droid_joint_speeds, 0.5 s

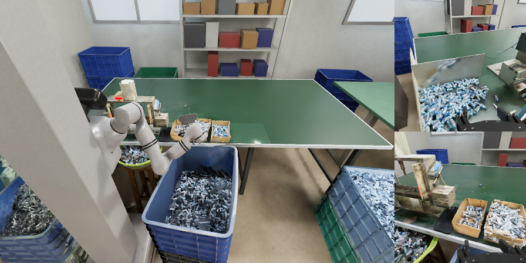R joints -20 103 -26 -99 -93 -102 118, 241 -433 164, 77 26 -59, 32 -95 0, 64. L joints 4 -98 32 95 102 98 -128, 332 412 178, 74 -33 -59, -40 -92 2, 64. Camera -673 -540 876, 80 3 -61, 4 -100 0

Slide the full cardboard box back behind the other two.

[0.08, 0.50, -0.33, 0.02, -0.65, 0.89, -0.17, 0.00, 0.00, 0.00, 0.00, 0.00, 0.00, 0.00, 0.00, 0.00]
